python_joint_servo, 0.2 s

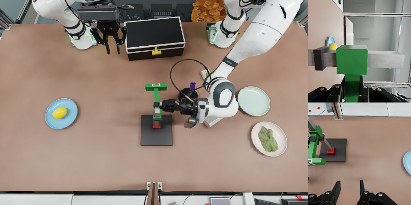R joints 47 -16 2 -121 -25 123 60, 418 -153 433, 49 0 -87, 1 -100 0, 39. L joints -7 42 -22 -94 -92 114 45, 603 20 275, -6 -100 -1, 0 -1 100, 25. Camera 820 19 943, -33 -1 -94, 0 100 -1
right.servo_j([0.827, -0.277, 0.042, -2.121, -0.432, 2.151, 1.047])
right.gripper.move(0.039)
left.servo_j([-0.115, 0.731, -0.378, -1.634, -1.606, 1.992, 0.779])
left.gripper.move(0.025)

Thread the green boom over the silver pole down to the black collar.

left.servo_j([-0.117, 0.755, -0.377, -1.625, -1.612, 1.991, 0.797])
left.gripper.move(0.000)
